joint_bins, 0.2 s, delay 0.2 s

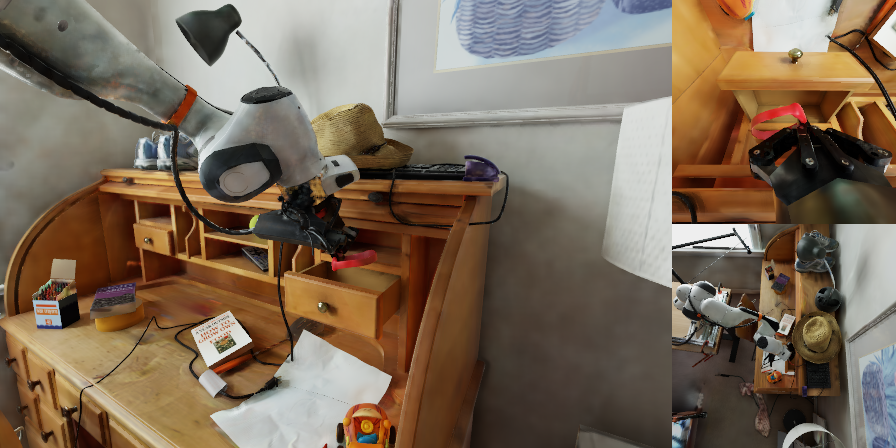R joints -43 31 24 -98 14 156 -44, 745 -270 266, 57 7 -82, -12 99 1, 5. Camera 238 -663 464, 77 61 -20, 62 -79 0

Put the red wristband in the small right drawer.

131 133 125 128 125 131 130 0
